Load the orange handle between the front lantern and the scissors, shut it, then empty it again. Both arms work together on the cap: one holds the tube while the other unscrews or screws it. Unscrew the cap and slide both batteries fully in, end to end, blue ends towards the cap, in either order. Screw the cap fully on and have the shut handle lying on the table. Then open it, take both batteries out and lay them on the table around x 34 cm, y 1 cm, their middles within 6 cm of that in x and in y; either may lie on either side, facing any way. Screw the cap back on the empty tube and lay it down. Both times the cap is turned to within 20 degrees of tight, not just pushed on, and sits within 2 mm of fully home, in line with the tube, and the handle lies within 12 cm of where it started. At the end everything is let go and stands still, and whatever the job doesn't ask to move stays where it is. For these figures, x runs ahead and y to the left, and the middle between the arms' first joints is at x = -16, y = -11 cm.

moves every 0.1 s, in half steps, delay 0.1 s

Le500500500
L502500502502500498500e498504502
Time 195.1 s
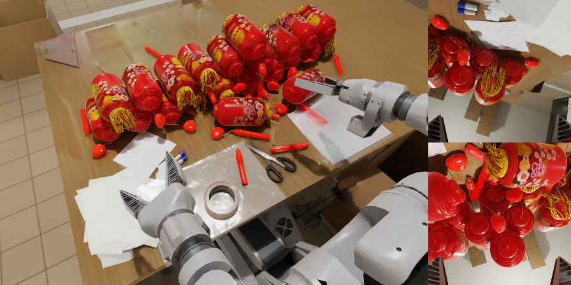C554 R574621398449536578414470458119e688636334 L465624322450537578426528439119e490622180

L504500506504502496500e496508502
L507500509503502492500e492512505
L511500511505504490500e491514507
L513498515507504487500e489520509
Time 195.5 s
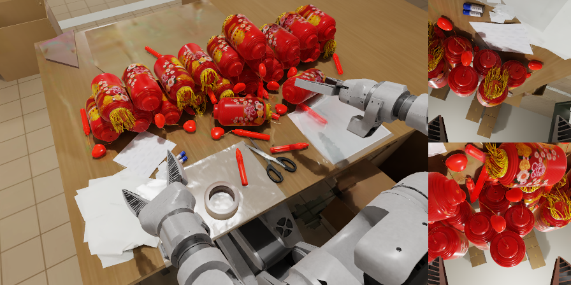C554 R574621398449536578414470458119e688636334 L466624324452538579426531440119e489624181

L515494517509504485500e487524511
L518492521511506483500e485526513
L520492522510508481500e483530515
L522488526512508481500e480530520
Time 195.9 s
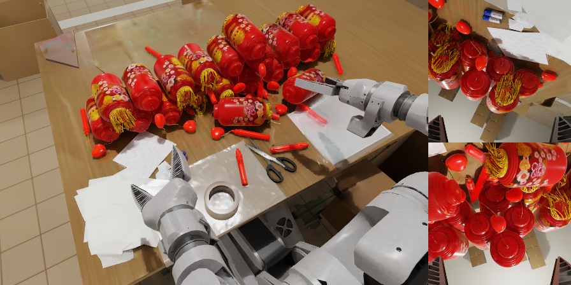C554 R574621398449536578414470458119e688636334 L470625327460539583428542445119e486628184

L525484530514508479500e478530522
L531482532514510477500e474530526
L533480531512512477500e472530530
L535476535512512477500e469530535
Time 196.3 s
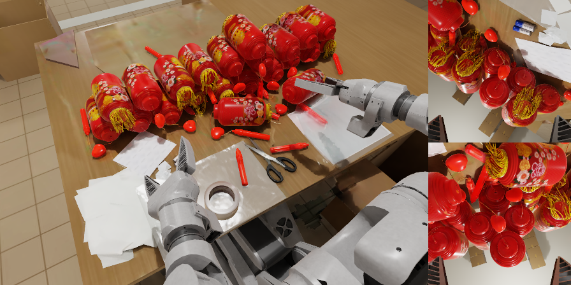C554 R574621398449536578414470458119e688636334 L477624334474538589433559455119e480635189

L539472537512514477500e467528537
L543470536512516475500e467526539
L547468538512516475500e465524543
L549466538510516475500e464520547
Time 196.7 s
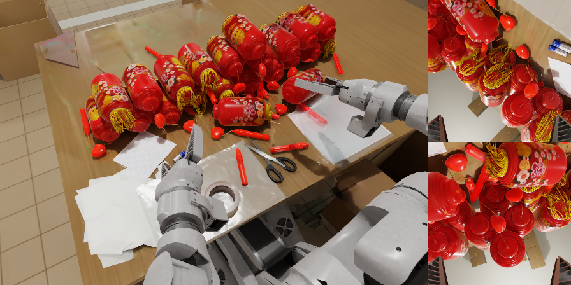C554 R574621398449536578414470458119e688636334 L485622341489537592440572465119e474639196

L553464538510518475500e462516551
L553462538508520477500e460510554
L555462535506520477500e461504558
L557460533504520478500e459498560
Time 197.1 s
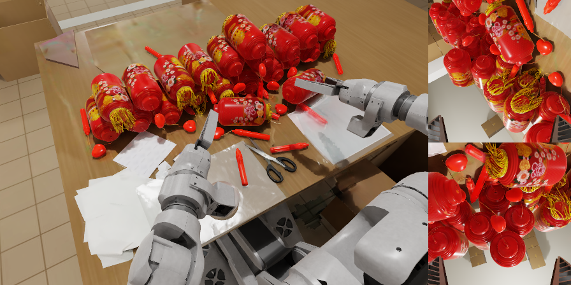C554 R574621398449536578414470458119e688636334 L497618349509534594450583475119e466642207

L561462533502518480500e461490561
L559464531498518480500e461482561
L559466529496518482500e463476561
L556466527497518484500e467472559
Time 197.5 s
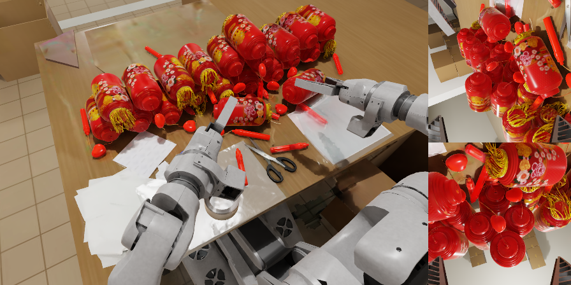C554 R574621398449536578414470458119e688636334 L510615356528533590461590479119e459640219

L556470525495516484500e469468557
L554474524491514487500e473460556
L550478522489514489500e474454554
L546478520489512489500e478450548
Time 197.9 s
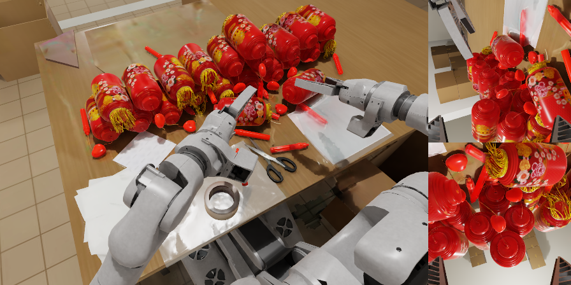C554 R574621398449536578414470458119e688636334 L523613361543536583469592476119e452633231

L540484521487510491500e482446544
L536490521485506493500e485442541
L530492520485504493500e489440537
L524496518484502495500e493438531
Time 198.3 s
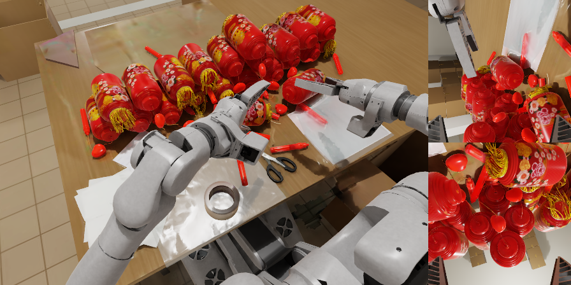C554 R574621398449536578414470458119e688636334 L532614365552543574473590467119e449623241

L516498519484500495500e496436526
L509498517484496497500e500436520
L502502518484494497500e504436518
L496502518484492499500e505436512
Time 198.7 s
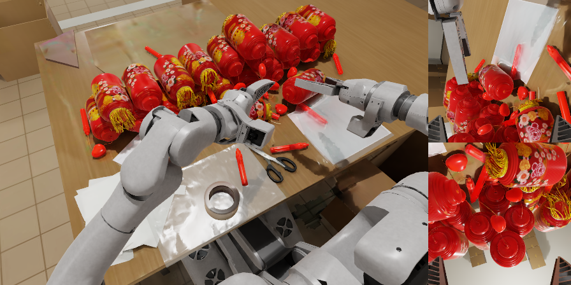C554 R574621398449536578414470458119e688636334 L536618368553551567476585454119e448611246

L489504517484490499500e509438509
L483502515486490499500e510440503
L477504516486488499500e512442499
L471502514486486499500e514446497
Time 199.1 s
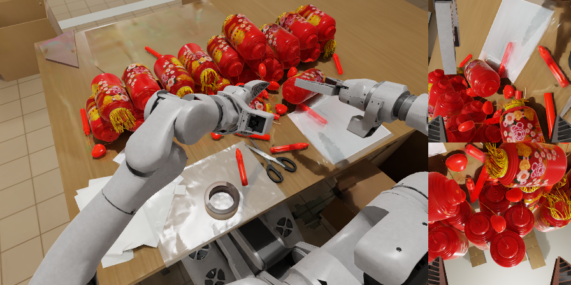C554 R574621398449536578414470458119e688636334 L534622371550560562481578441119e449599248

L467500513488484499500e513448493
L465500511488484499500e515452491
L461498509490482499500e515454489
L461498509490482499500e515458487
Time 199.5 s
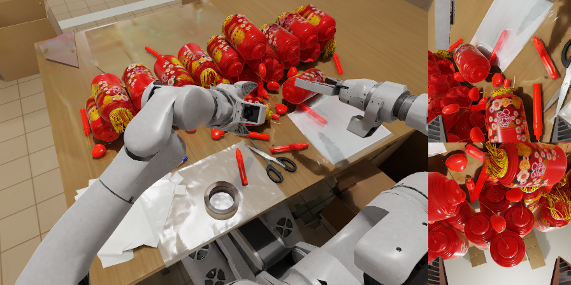C554 R574621398449536578414470458119e688636334 L528626373545566560488571431119e452589248

L458498508492484499500e515462487
L460494507494484501500e515466487
L460492505494484501500e515470487
L462496503494484499500e513474487
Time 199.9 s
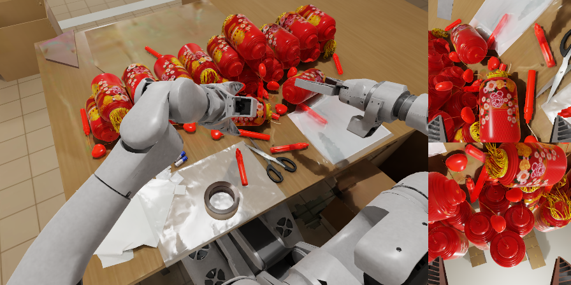C554 R574621398449536578414470458119e688636334 L520627374538570560497566425119e455583245

L466496501494486499500e513476487
L468494501496488498500e511480487
L472494500498490498500e511484487
L476494500498490498500e509486489
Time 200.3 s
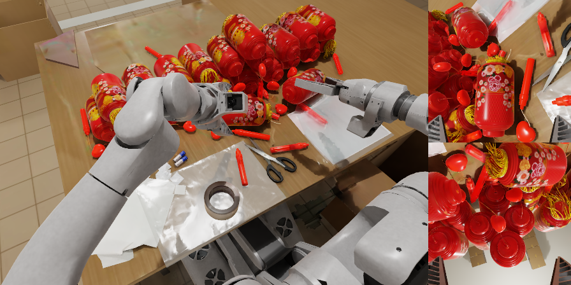C554 R574621398449536578414470458119e688636334 L513628374534573559505562422119e457578243

L480492502498492498500e507490493
L484494501498494498500e506492496
L492498501e504496498
Le502498498
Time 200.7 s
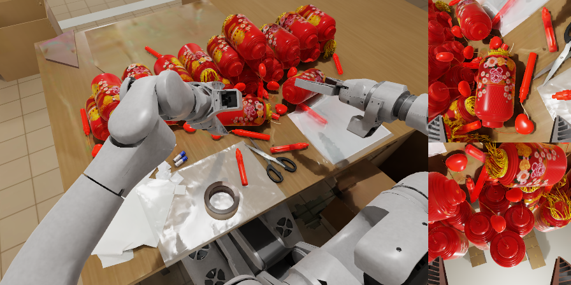C554 R574621398449536578414470458119e688636334 L511627374532573560508561421119e458576242

hold
hold
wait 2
R496510494500494502460 L500508502498500502460
R489518487498488504460 L504512506498500504460
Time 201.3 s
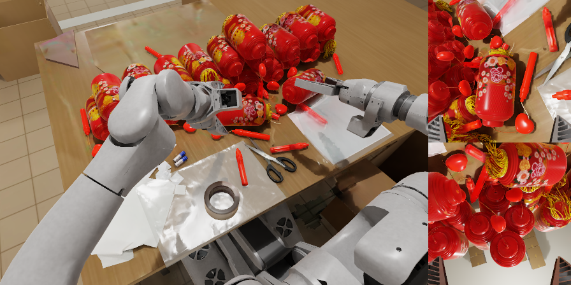C554 R574621398448536577415469457109e688637333 L511627374532574560508561421109e459576242

R491520487499486506460 L505514508498500504460
R491520489499486506460e511536441 L505516508498500504460
R493518489499488506466e507532445 L504516506496502504464
R495528488498490504490 L504518506496502504487
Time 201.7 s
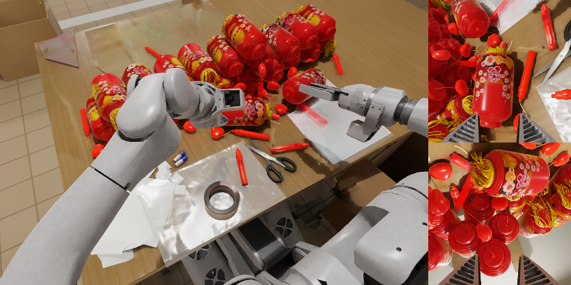C554 R571625395439535571421465449037e690644325 L512630375530575559507560420036e459575244

R493526487498488504500 L503516508496502504500
R491522487499486506500 L505516508498502504500
R491520489499486506500 L505516508499500506500
R493516489499488506500 L503518508497500506500
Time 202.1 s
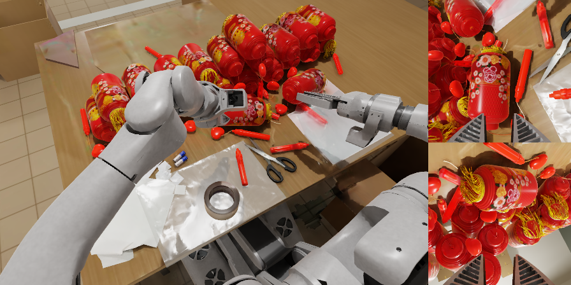C554 R568631392431534564428462442031e688652318 L513633376529577557505558419029e460573247

R493516489501488506500 L505518508496502504500
R491520489501488506500e475552488 L503514510498502504500
R491520487499486506500e473552492 L505516508498502504500
R491516487499486508500 L505516508496502504500
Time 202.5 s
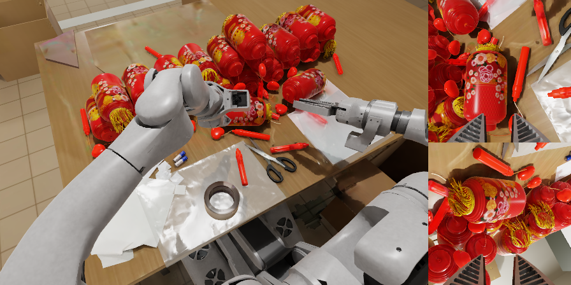C554 R566635389424532556435459436031e685661314 L514636377527579555502556417029e460572251

R491516489499488506500 L503516508
R491516489501488506500 L503516508496500504500
R491518489501486506500 L503516508497500506500
R491518487499486506500 L503516510499502506500
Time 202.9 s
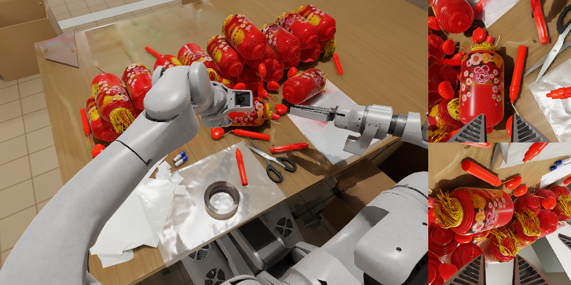C554 R563639386417529548444455430031e680669313 L515638379526581553500554416029e461570254

R489520487499486506500 L503516510498502504500
R489518489499488506500 L505516508498502504500
R491516489499488506500 L505516508496502504500
R491518487499486506500 L503516510
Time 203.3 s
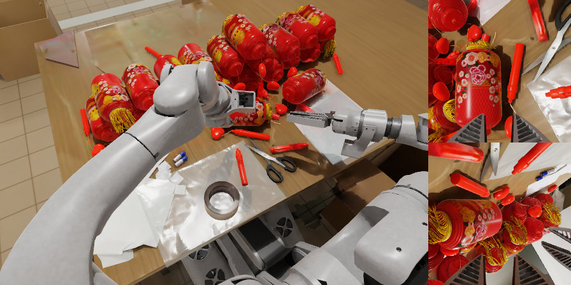C554 R561644383412526539453452426031e674676313 L516641380524583551498553415029e462569258

R489520487499486506500 L503516510496500504500
R489518487499486508500 L503516508497500506500
R489516489501486508500e481516490 L503516508499502506500
R496508496471500512500e540466452 L505520510497502506500
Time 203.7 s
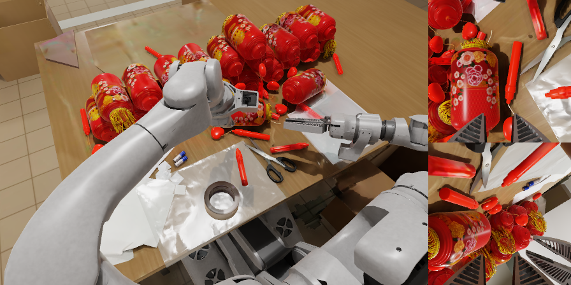C554 R559648380407522530463450422031e668682313 L517644381522584549496551414029e464568262

R500504496439512517500 L507524511495502506500
R504514504435516516500 L507524511495502506500
R504516504435516516500 L507526511495502506500
R502512504431516516500 L509528511495502506500
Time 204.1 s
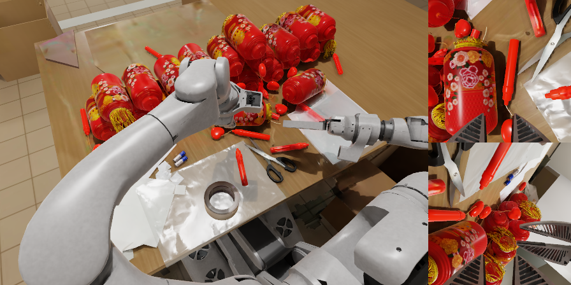C554 R558647379406520528468421447031e677673303 L519648383519587546493548412029e466566267

R502512504437514513500 L507526509495502506500
R502514504437516515500 L507526511495504506500
R502512502431516518500 L507528511495504506500
R504512502437514515500 L509526509495504506500
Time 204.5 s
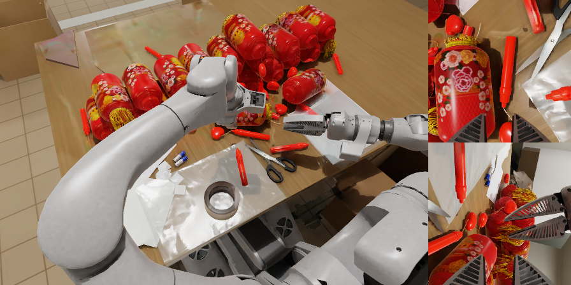C554 R558648379406520528478402499031e684662295 L520654386516589542490544411029e469565274

R502512502437514513500 L511526509495504506500
R500510500431516516500 L511528511495504506500
R502512500437516515500 L509526511495502506500
R502512500443514513500 L507524509495502506500
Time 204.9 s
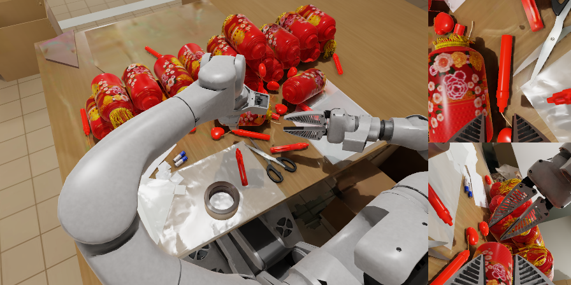C554 R558648379406521527491409540031e687655291 L522658387514591538486540409029e472565280

R502508500447512513500e497498488 L505522510495502506500
R502508500451512512500e493510491 L505522508496502504500
R500502502459510512500 L505520508496504504500
R500502502461510511500 L505518508
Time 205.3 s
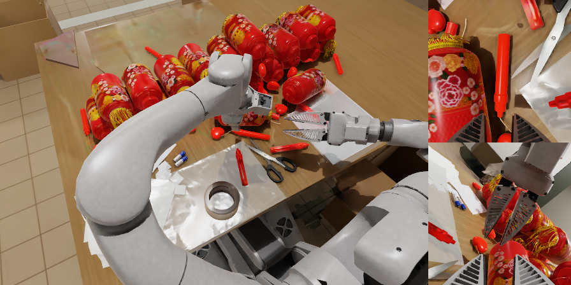C554 R558649379406522527505432573031e687653288 L523662389510593535484536408029e476565285

R502504500463508509500 L506516505496502504500
R502506500466508507500e496510500 L504514506e519492514
R500506502470508507500e492516501 L502512506498502504500
R500500502475506508500 L508506505
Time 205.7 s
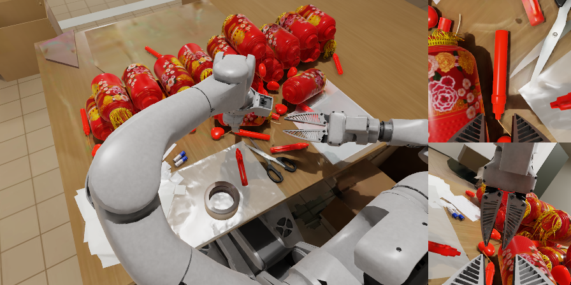C554 R558650379406523527513451586031e687653288 L524665390508594533483534407029e478565288

R500500502476506506500 L508508505498504502500
R502500504482506504500 L504508504
R500504500484504503500e496510502 L504510502
R500504498482504505500e494512502 L502510504
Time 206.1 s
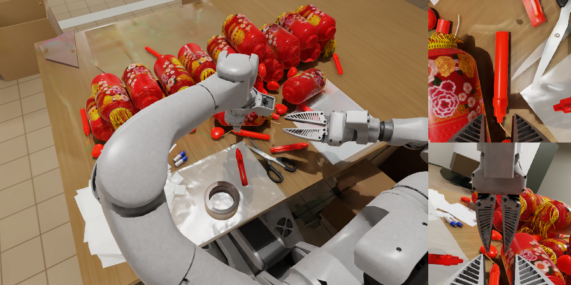C554 R558650379406523527519466592031e687653289 L525666391508594532482533407029e480564290

R500498500482504505500 L502508504498502502500
R500500500482504505500 L502508504e515494509
R500502500484504503500 L502508504
R500502500484504503500 L504504504498504502500
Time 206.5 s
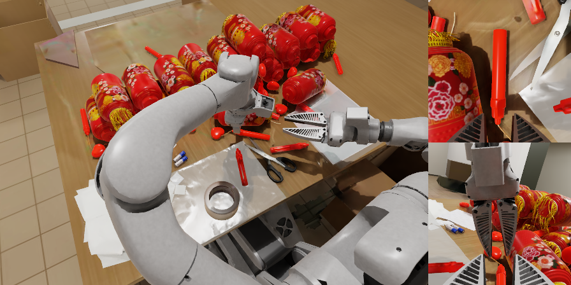C554 R558649379406522527522477595031e687654289 L525668391507595531481532407029e481564292

R500504500482504504500e499506506 L504504504
R500504500482504504500e497510506 L504506504
R500500500484504505500 L502508502
R500500500484504505500 L502510502498502502500
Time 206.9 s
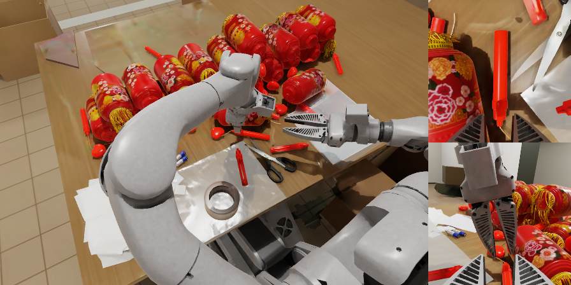C554 R558650379406522527525490596031e687654290 L525669392507595530480531407029e483564293

R500500502484504503500 L502510504e515496509
R500502502488502501500 L502508504
R500504500 L506498501
R502504502e496508498 L504498502
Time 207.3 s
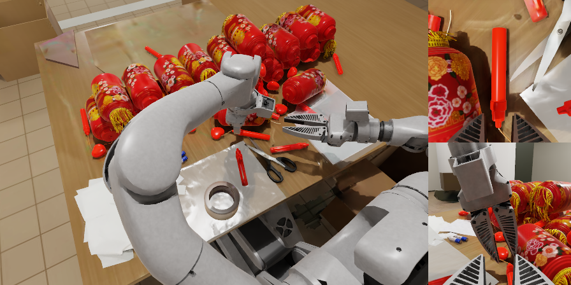C554 R558649379406522526527499596031e687653291 L525670392506596529480530407029e485564294

R502502502e496508496 L504500500
L504500500
hold
hold
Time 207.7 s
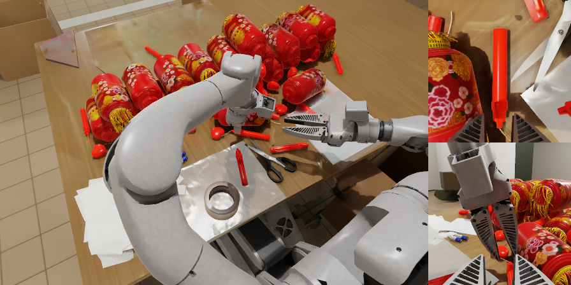C554 R558650379406523526527500596031e687654292 L525670392506595529479530407029e485564294

hold
L502512504
L502524506
L502532506
L501526506
L499526508
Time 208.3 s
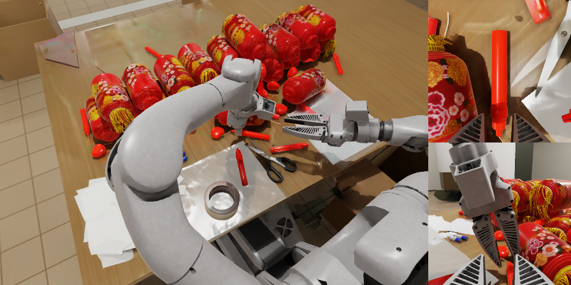C554 R558650379406523526527500596031e687654292 L527674393507595529479530407029e485565296

L497528510
L495524508
L495516508
L495512508
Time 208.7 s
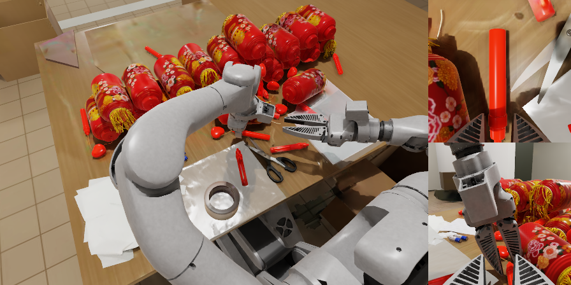C554 R558650379406523526527500596031e687654292 L527679394507596529479530407029e485567298

L493510507
L492506505
L492504505
L494502504
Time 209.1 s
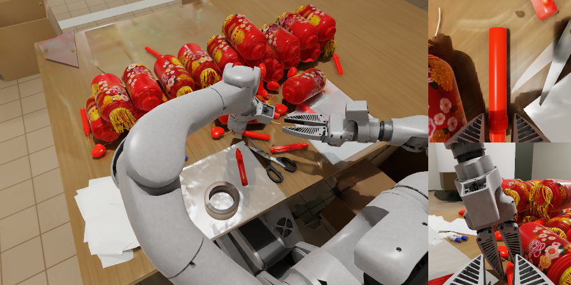C554 R558650379406523526527500596031e687654292 L527680394507596529479530407029e485568299

L494502504500500502471
L492500505500500502471
L494502502500498502477
L498502500500500502477
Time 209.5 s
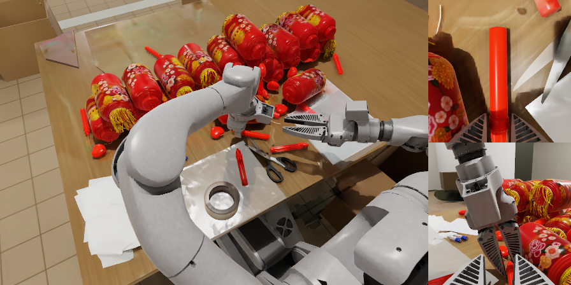C554 R558650379406523526527500596031e687654292 L527680395506595529479530407023e485568299

L498500500500500500477
L495476492497502492490
L493454485497504484490
L489438487496504480490
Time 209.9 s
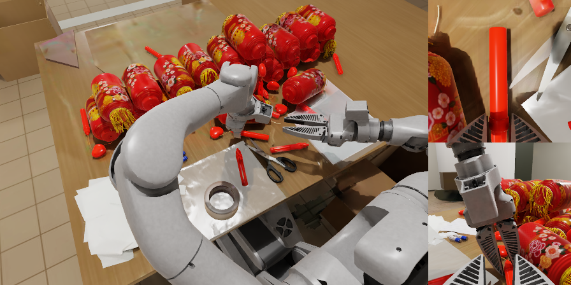C554 R558650379406523526527500596031e687654292 L526678394509596527479529407023e483568297

L487436485496504478490
L479440486496504478490
L471444484496504478490
L481466492499502486490
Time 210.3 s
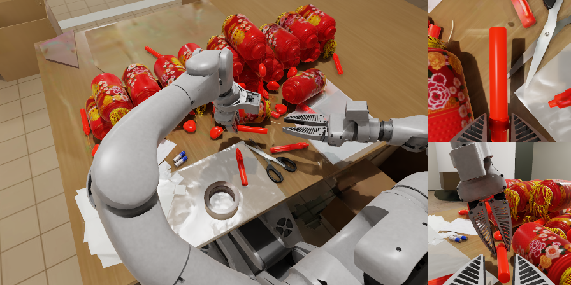C554 R558650379406523526527500596031e687654292 L521666390524594523480528406023e476569291

L496486498e501494494
L506494499e508490499
L504492504
L506494501
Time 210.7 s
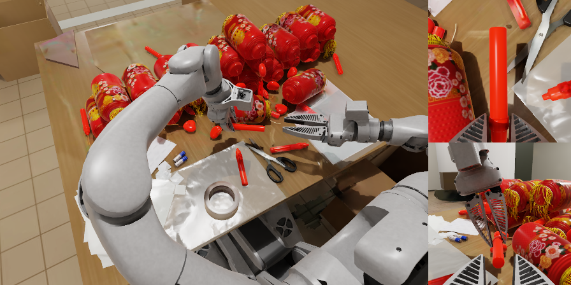C554 R558650379406523526527500596031e687654292 L520665389527594523480529406023e474569289

L506494501
L504496502
L504496500
hold
hold
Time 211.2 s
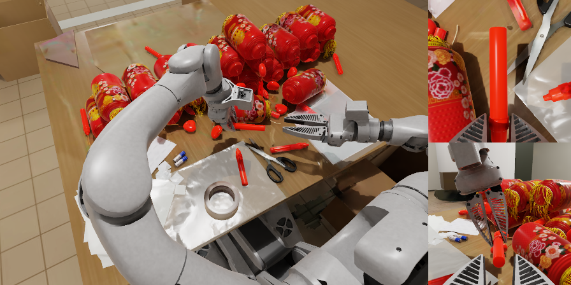C554 R558650379406523526527500596031e687654292 L520664389527593523480529406023e474569289

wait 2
R492510503
R486520503
R482522505502500502500
R480520506
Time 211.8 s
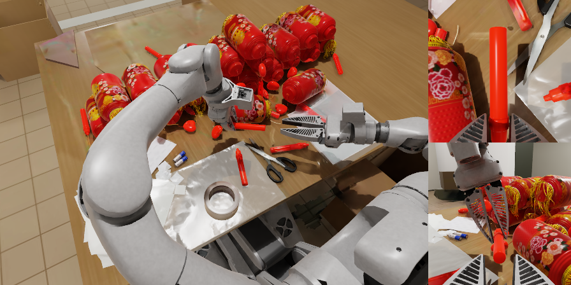C554 R557653379406523526527500596031e687655292 L520664389527593523480529406023e474569289

R482516505
R480512506502498502500
R477512508
R473510508
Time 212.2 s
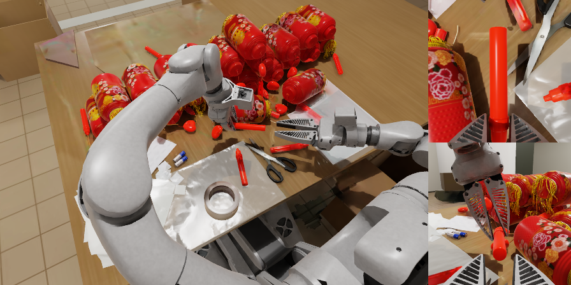C554 R552657380406522526527500596031e686658295 L520664389527593523480529406023e474569289

R473510508502498502500
R476510506
R475506508e505498532
R471504509e505496538
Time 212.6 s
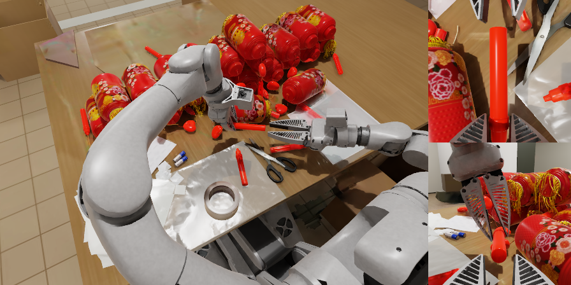C554 R548659382406521525526500597031e686659300 L520664389527593523480529406023e474569289

R470504505
R470502505
R472502504
R478502502
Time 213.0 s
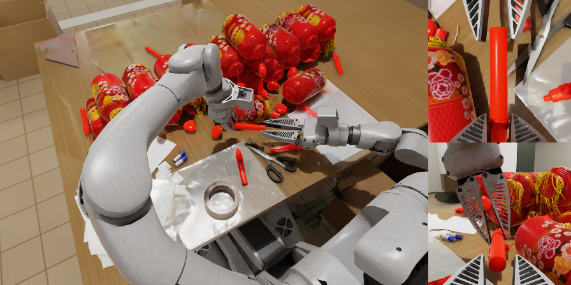C554 R543660383406521526526500597031e686659306 L520664389527593523480529406023e474569289

R484504501
R490504501
R494502501
R496500500
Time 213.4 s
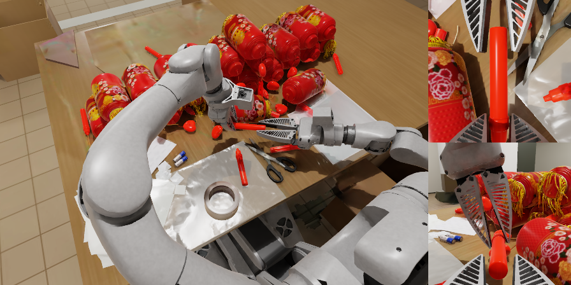C554 R540660384405520525526499597031e686660310 L520664389527593523480529406023e474569289

hold
R498502498500500500468
R500502498500500500468
R500502498500500500480
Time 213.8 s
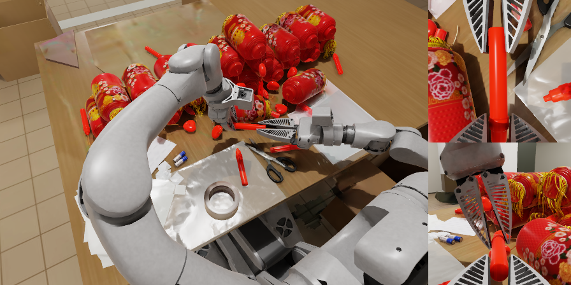C554 R540660384405520525526499597020e685660310 L520664389527593523480529406023e474569289

R498502500500498500481
R498502500500498500481
hold
R500500498543492488490
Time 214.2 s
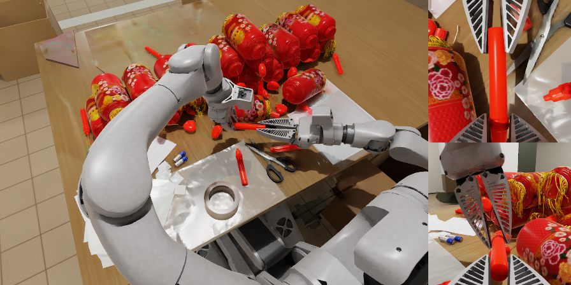C554 R540660384405520525525499597020e686660310 L520664389527593523480529406023e474569289

R500500498586482477490
R499500494602478473490
R499502494604476471490e512478499
R499502492596476474490e510478505
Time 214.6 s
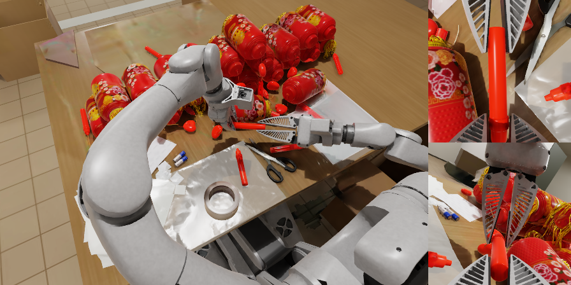C554 R540660385406520526507435575020e686659309 L520664390527593524480529406023e474569289

R501504490584480477490
R501504492580482477490
R501504494578482477490
R505506494551486486490
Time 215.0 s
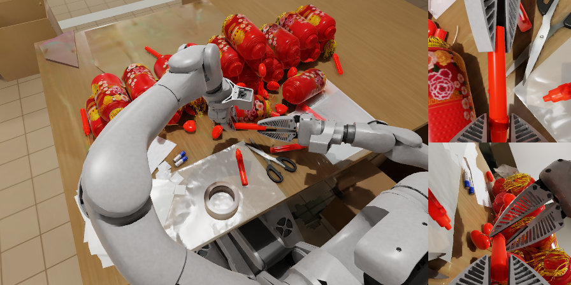C554 R540659385406520527489405530020e687656310 L520664389527593523480529406023e474569289

R507504491525492492490
R513502491512496495490
R517500493
R523500490
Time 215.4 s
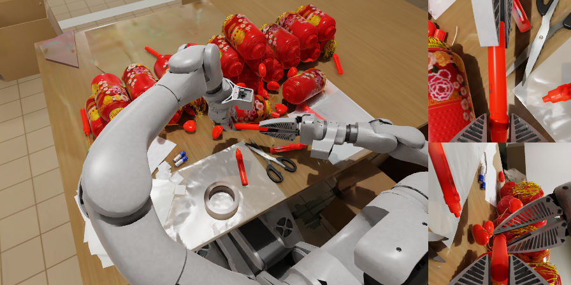C554 R542659384405520526483402511020e687656309 L521664389527593523480529406023e474569289

R527498490
R525498492
R525500492500500504490
R525502490501502510490
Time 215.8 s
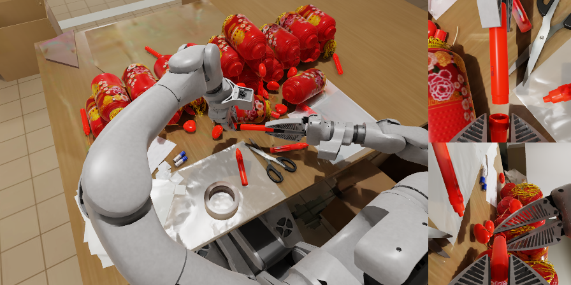C554 R546658383405519526483402510020e688656304 L521664389527593523480529406023e474569289

R525504490501502512490
R519502492501502508490
R518502495502502506490
R517502493503500508490
